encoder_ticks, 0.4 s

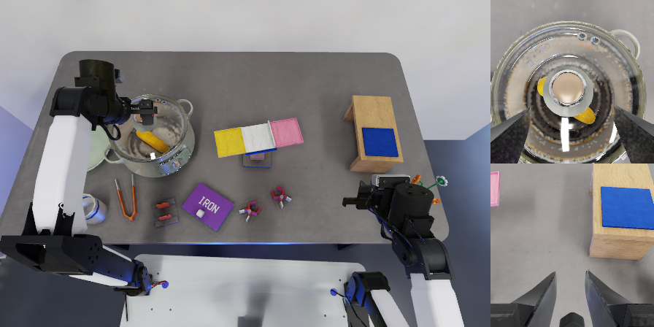R joints 4 39 44 -42 1 1, 248 -287 201, 77 3 -64, 4 -100 0, 24. L joints 1 93 100 -65 0 -1, 399 314 248, 50 2 -87, 4 -100 0, 70. Camera -2 10 855, 41 1 -91, 4 -100 0
2090,2493,2549,1569,2057,2055,24,2065,3105,3182,1312,2046,2040,70

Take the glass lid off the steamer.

2089,2492,2549,1569,2056,2054,24,2069,3133,3101,1421,2048,2043,70
